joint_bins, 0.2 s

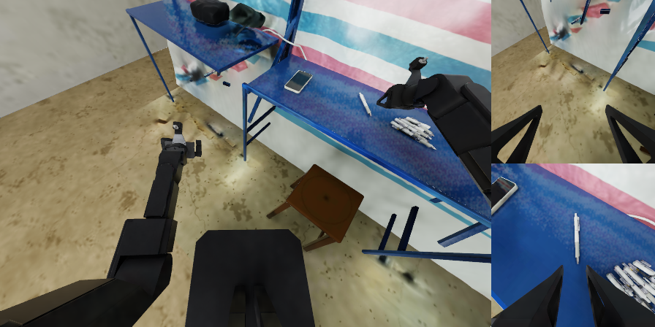R joints -38 51 27 -69 -55 -5 55, 675 -499 83, 63 -6 -78, -10 -100 0, 36. L joints 7 -8 0 85 0 0 -35, 611 271 -66, 83 9 -55, 1 -99 -14, 99. Torso joints 100. Base. Camera 218 24 451, 48 -1 -87, -1 -100 1

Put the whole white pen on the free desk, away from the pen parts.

144 141 120 93 123 113 136 92 128 128 128 128 128 128 128 253 128 128 128 128
